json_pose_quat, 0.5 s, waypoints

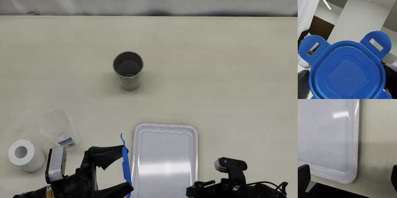R 121 -170 69, 15 44 -89, -2 -89 -45, 98. L 131 36 342, 36 -89 28, -84 -18 52, 87. Camera 16 -19 994, 37 1 -93, 3 -100 0
{"right": {"position": [0.121, -0.170, 0.069], "rotation": [0.229, -0.971, 0.025, -0.069], "gripper": 0.098}, "left": {"position": [0.131, 0.036, 0.342], "rotation": [0.616, 0.572, -0.182, 0.511], "gripper": 0.087}}

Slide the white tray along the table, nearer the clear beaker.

{"right": {"position": [0.126, -0.096, 0.226], "rotation": [0.480, -0.863, 0.151, 0.046], "gripper": 0.099}, "left": {"rotation": [0.615, 0.572, -0.181, 0.511], "gripper": 0.060}}
